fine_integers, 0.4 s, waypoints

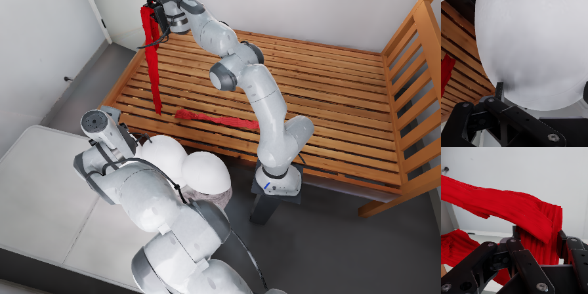R 785 -847 641, 95 -22 -21, 20 -5 98, 39. L 693 -180 478, 40 -31 -87, 61 79 0, 87. Camera 117 213 1290, 13 -50 -86, -97 -26 0
78456,-84697,64074,14809,11742,9550,3874,69304,-18050,47844,8506,24942,-2293,8740

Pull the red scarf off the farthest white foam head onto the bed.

79398,-85893,64074,15002,11373,9255,0,69304,-18052,47444,8536,24987,-2250,8711
